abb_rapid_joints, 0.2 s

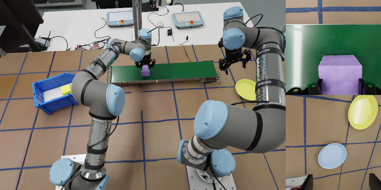R joints 69 -90 90 -82 -114 -23, 433 -521 357, -27 -37 -89, 13 -93 34, 88. L joints -113 -136 -58 -77 91 -23, 668 -49 123, 0 1 -100, 0 -100 -1, 52. Camera -124 -11 1096, 51 -1 -86, -5 -100 -2
T_ROB_R: MoveAbsJ [69.2,-90.3,89.7,-82.0,-114.0,-22.8], vmax, fine, tool0;
T_ROB_R: g_MoveTo 87.6;
T_ROB_L: MoveAbsJ [-113.5,-136.3,-58.1,-76.6,91.2,-23.1], vmax, fine, tool0;
T_ROB_L: g_MoveTo 51.6;

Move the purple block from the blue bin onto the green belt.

T_ROB_L: MoveAbsJ [-113.4,-135.9,-57.6,-77.5,91.2,-23.1], vmax, fine, tool0;
T_ROB_L: g_MoveTo 87.2;
